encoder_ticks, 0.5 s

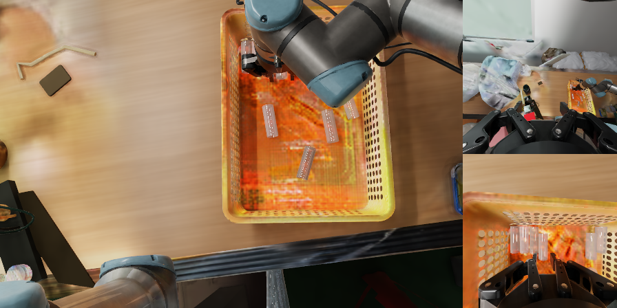R joints 123 -52 84 -122 -90 -140, 510 105 24, 0 0 -100, -12 -99 0, 35. L joints 0 -87 -27 -158 62 -90, 258 619 707, 47 -4 -88, 0 -100 4, 88. Camera 220 114 906, 17 12 -98, -14 -98 -15
3445,1458,3007,656,1025,456,35,2048,1054,1738,254,2755,1023,88

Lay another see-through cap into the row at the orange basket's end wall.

3445,1438,2996,684,1025,455,34,2048,1054,1738,254,2755,1023,88
